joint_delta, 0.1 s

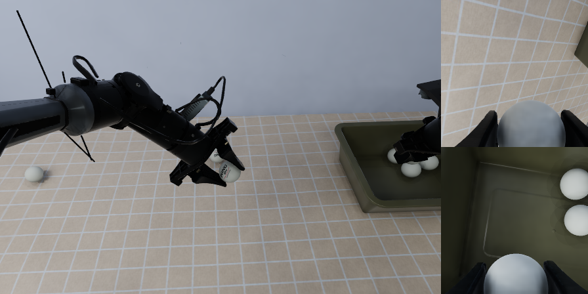R joints -10 93 -63 6 44 -25, 363 -343 143, 35 0 -94, 19 -98 8, 38. L joints -20 105 -74 -50 56 -14, 321 13 154, 0 -66 -75, 30 -71 63, 39. Camera 8 26 537, 70 1 -71, -1 -100 -2

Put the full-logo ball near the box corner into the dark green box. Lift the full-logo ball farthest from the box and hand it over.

R453527483514492463495 L482507471452509472495
